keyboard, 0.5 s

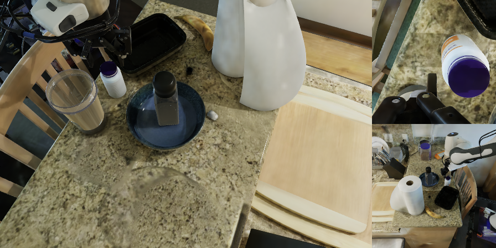R -185 520 418, -1 100 1, 100 1 5, 68. Camera 641, 0 90 44, 100 0 0

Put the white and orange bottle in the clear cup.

> f13
